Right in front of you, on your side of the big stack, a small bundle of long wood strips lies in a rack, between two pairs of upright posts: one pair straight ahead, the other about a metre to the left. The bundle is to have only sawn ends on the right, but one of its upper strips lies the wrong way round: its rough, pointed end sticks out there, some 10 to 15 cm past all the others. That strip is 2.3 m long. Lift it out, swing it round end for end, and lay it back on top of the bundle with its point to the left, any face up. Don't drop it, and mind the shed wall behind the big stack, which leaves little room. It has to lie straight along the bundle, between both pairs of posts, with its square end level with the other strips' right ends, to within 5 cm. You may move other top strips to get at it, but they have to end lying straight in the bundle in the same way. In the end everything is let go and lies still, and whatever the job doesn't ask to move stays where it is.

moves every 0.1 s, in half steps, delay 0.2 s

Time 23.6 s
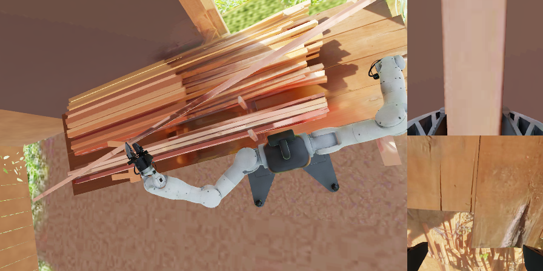C571 R655897359541591511475500597078e615805283 L312764256456458580508586550031e409827189

L508450367557494509490e504556491
L508464378551496508490e502550496
L509476391545496506490e501544498
L508486408539496505490e502538501
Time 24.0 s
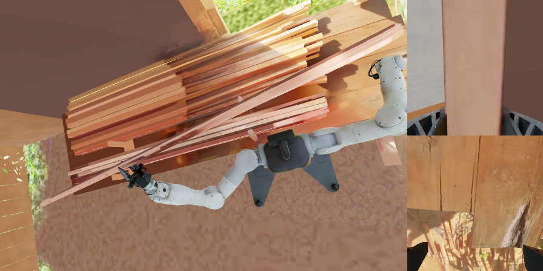C571 R655897359541591511475500597078e615805283 L312754228455429554501560580031e411838186

L506492429531498504490e501530503
L507496457520500504490e498522504
L507494479514500504490e498512504
L506494496506500502490e499504502
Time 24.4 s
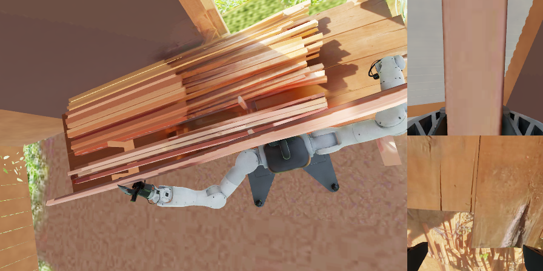C571 R655897359541591511475500597079e615805283 L312753211455418536497542591031e411844186

L505494509
L505494513
L506494511
L506494511
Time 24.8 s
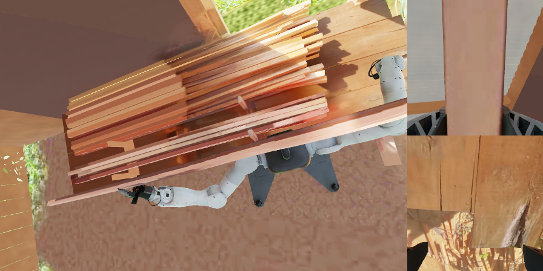C571 R655897359541591511475500597079e615805283 L312753209454418533496539592031e411845186

L504494510
L504494512
L504494512
L504494512
L504494512
L505494513
L505494509
L504496506
L502496505
L503496503
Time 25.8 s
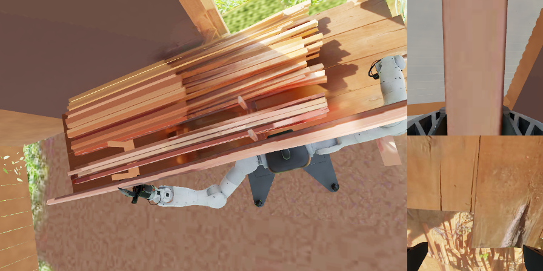C571 R655897359541591511475500597079e615805283 L313753211455417534496540592031e411845186

L503496503
L503496503
L503496503
L503496503
L503496503
L501498503
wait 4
L499500497e500500500
L497500492500496500490e499502502
L491500485501492498490e499504502
L487502475503488497490e497506503
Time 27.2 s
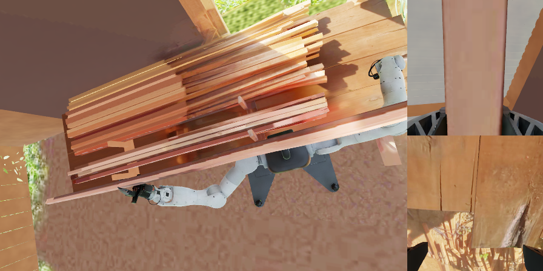C571 R655897359541591511475500597079e615805283 L313753211455417534496540592031e411845187

L482504464505484498490e496508505
L481504457503480497490e495508507
L479504452503476497490e495510507
L478506439506470496490e494512508
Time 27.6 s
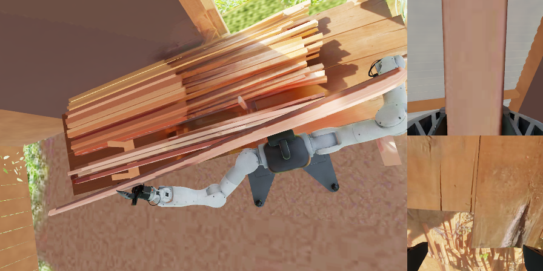C571 R655897359541591511475500597079e615805283 L309753205451418528486539591031e410847187

L480508433507468499490e494512508
L483508426507464499490e492512510
L486506420507462499490e491514511
L491508414507458499490e490514513
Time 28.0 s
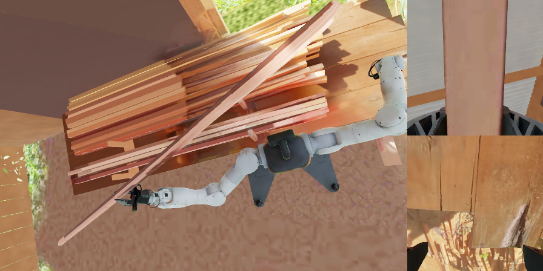C571 R655897359541591511475500597079e615805283 L305754192445417512465535587031e409849189

L500510407509454499490e490514513
L507512405508452501490e489514515
L516512405508450501490e489514517
L526512407507448503490e489512517
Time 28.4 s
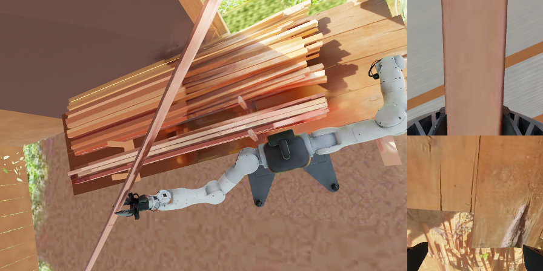C571 R655897359541591511475500597079e615805283 L305756173444418489438532572031e407851192

L536512409507446505490e489512517
L546512417505444504490e488510519
L552512427504442506490e488510519
L562512435501440507490e488508519
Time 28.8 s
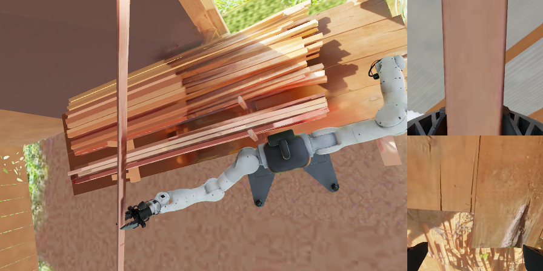C571 R655897359541591511475500597079e615805283 L313759154456417465414527543031e405854195

L567512450498442506490e488508519
L571510465496440505490e488508519
L572508478495440507490e487506521
L571506495492442508490e487502521
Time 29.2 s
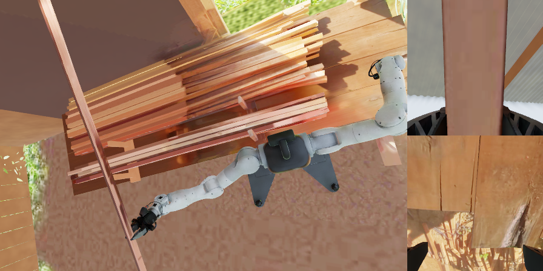C571 R655897359541591511475500597079e615805283 L328761142480415451403523501031e403855199

L567504511489444506490e488504519
L561500526485444505490e488502519
L554500538483446504490e488500519
L545502547483448504490e490502520
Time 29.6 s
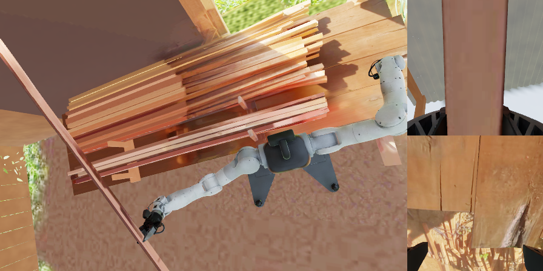C571 R655897359541591511475500597079e615805283 L343762142505411455411516458031e400856202

L537502557481450503490e490500518
L528502564480454500490e491500516
L516502570478456500490e491500516
L508502573477460499490e491496516
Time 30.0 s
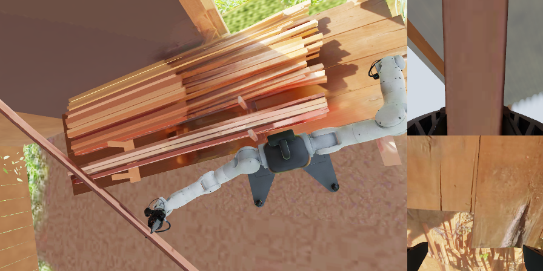C571 R655897359541591511475500597079e615805283 L352763153521406473432506427031e398856206

L501504574477462499490e492496514
L495508569479466498490e493498512
L490506565481470499490e494496510
L485508561481474499490e494494510
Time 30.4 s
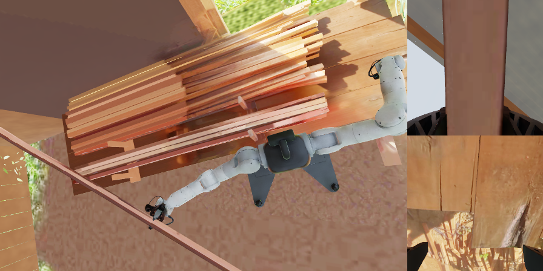C571 R655897359541591511475500597079e615805283 L354764168525403496456492411031e397856208

L482506558482478497490e494494508
L482508549484480496490e495498507
L485508541486484498490e497498507
L487506536489486500490e496496505
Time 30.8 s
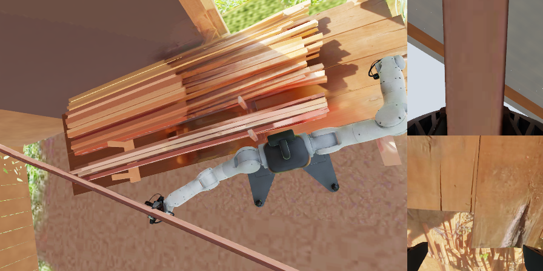C571 R655897359541591511475500597079e615805283 L351767179522403513471481406031e396856210

L490502524494490500490e498498506
L493500517496494498490e498500504
L494496508e499500502
L498496506
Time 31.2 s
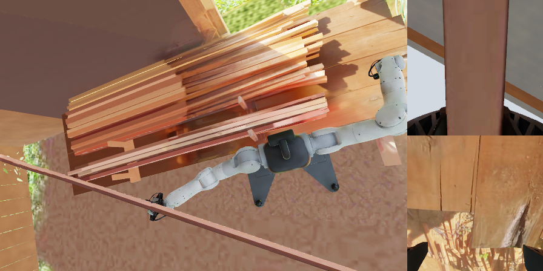C571 R655897359541591511475500597079e615805283 L349768184520404521478475406031e396855210

L498496504
L498496504
L498496504
L497496503
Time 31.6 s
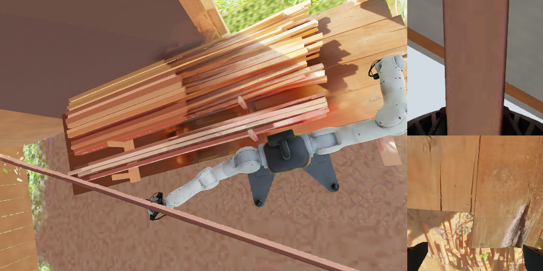C571 R655897359541591511475500597079e615805283 L349768184521404520478475406031e396856211

L496496505
L498496506
L498496506
L498496506
L497498503
L498498506
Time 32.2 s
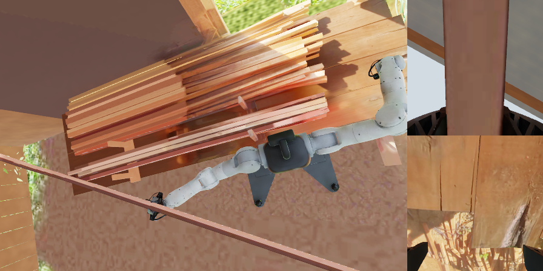C571 R655897359541591511475500597079e615805283 L349768184520404520478475406031e396856211

L498496506
L498496506
L497496503
L497496503
L498496504
L497496507e500498500
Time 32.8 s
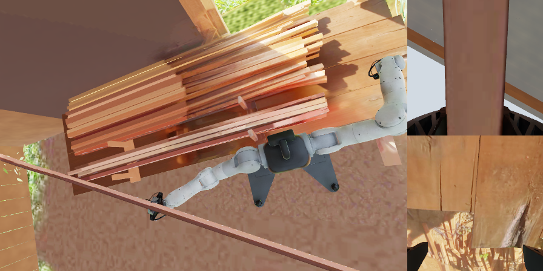C571 R655897359541591511475500597079e615805283 L349768184520404520478475406031e396856211

L496494514496500498490e501498498
L493492523491498496490e502496494
L489490532487498495490e504496491
L486488540483498495490e503494488
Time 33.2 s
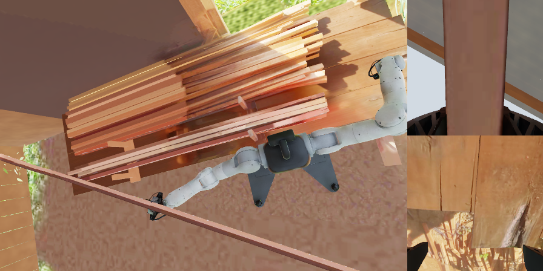C571 R655897359541591511475500597079e615805283 L349768185520405523478473406031e396855210

L485486546481496494490e504492486
L482486553477496493490e506492485
L481488561473496491490e508492482
L478492569472494490490e509490480
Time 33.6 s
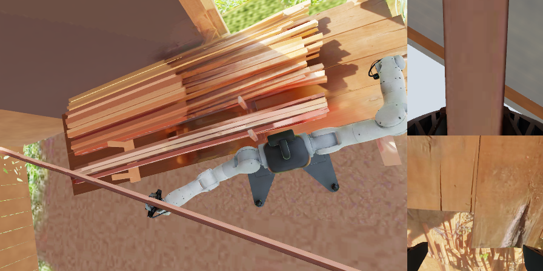C571 R655897359541591511475500597079e615805283 L346766193515408535478462410031e397854207

L476494577468494489490e509488478
L476498583465494490490e510484476
L474502587463494491490e510476476
L474506589461492490490e510472476
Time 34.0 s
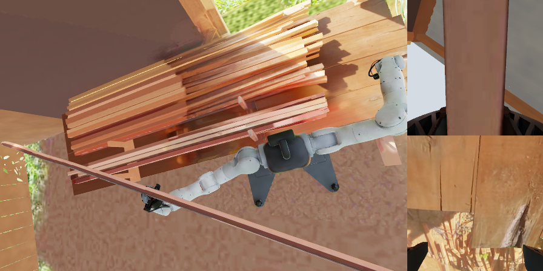C571 R655897359541591511475500597079e615805283 L342765208507417555478445420031e399851203

L474512589458490491490e511470474
L475520591456492490490e510466476
L474526593456492492490e511462479
L473532595454492491490e510458480
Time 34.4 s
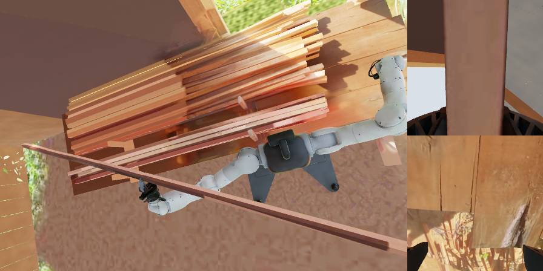C571 R655897359541591511475500597079e615805283 L337769226499437578477425438031e401846199

L474538593453490493490e510454482
L477546592453492493490e511450485
L478554588450492494490e508446490
L479560587450494494490e507442499
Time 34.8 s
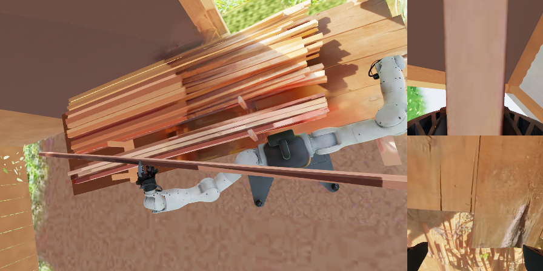C571 R655897359541591511475500597079e615805283 L331778245491467594475409466031e402837196

L479566582450494496490e506440502
L483572577450494496490e505438509
L485578572449496498490e505438515
L486582564449496498490e501438522
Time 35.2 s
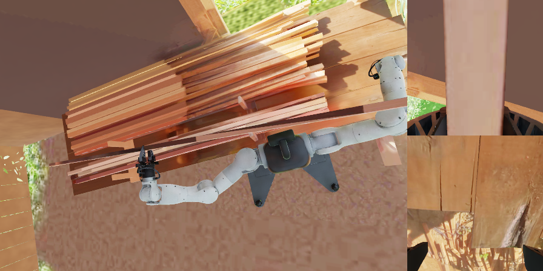C571 R655897359541591511475500597079e615805283 L327793263487505599471404501031e403825196

L488586560449498498490e499440528
L490590550449498498490e499442534
L492592544451500499490e498446540
L493594536450500501490e497448544
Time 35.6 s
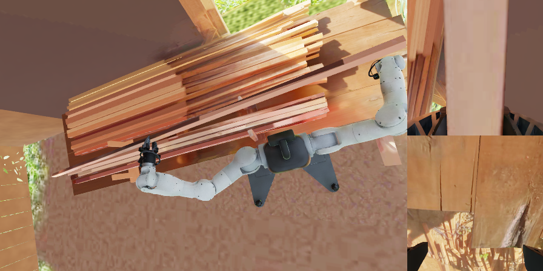C571 R655897359541591511475500597079e615805283 L325813275487542590468413537031e403814202

L496592531451502499490e496454550
L499594523452504500490e495458554
L501592518455504499490e495464554
L502592510455504499490e495470554
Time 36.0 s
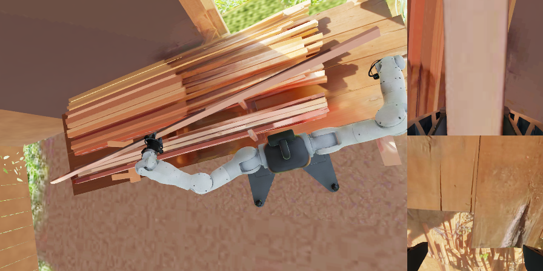C571 R655897359541591511475500597079e615805283 L325834281490572569467432566031e402805211

L503588503457504499490e494474556
L504584500459506500490e494480556
L505578493461506499490e494484556
L506574492464506498490e495490554
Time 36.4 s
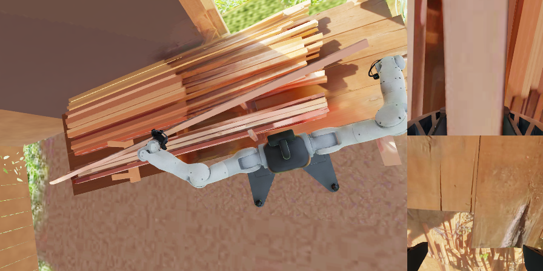C571 R655897359541591511475500597079e615805283 L326854281493590543468458585031e400801222

L507568488466506499490e495492552
L506560485470506498490e495496548
L506552485472506499490e497498544
L506548485477506499490e496500540
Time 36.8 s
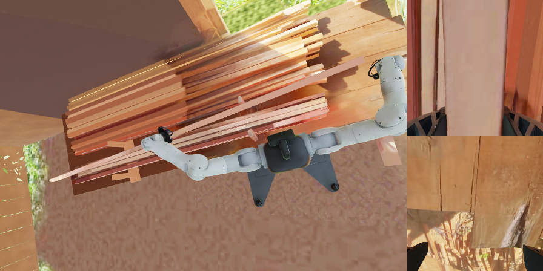C571 R655897359541591511475500597079e615805283 L329870278498598520470480593031e399800232

L504538484478506500490e499500534
L502530484483504499490e499502528
L501522487487504501490e499502523
L499512491491504501490e499500517
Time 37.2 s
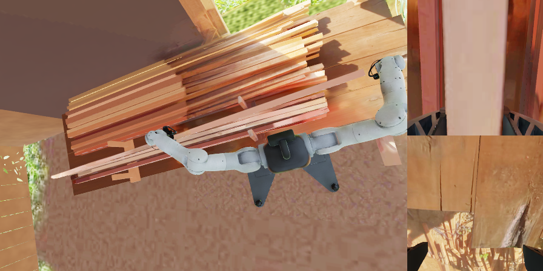C571 R655897359541591511475500597079e615805283 L331880275500600505473496596031e398800238

L496504494493502501490e500500511
L494496498e500500504
L493492501
L494492500
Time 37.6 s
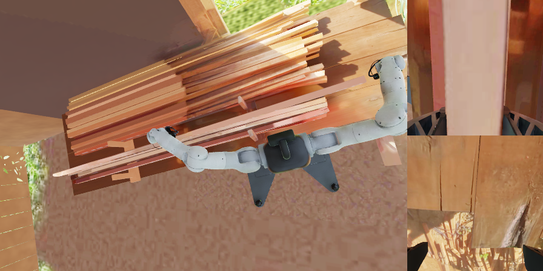C571 R655897359541591511475500597079e615805283 L331882274501600500474501597031e398801241

L494492500
L494492500
L494492500
L494490500
L494490500
L496492500
L496492500
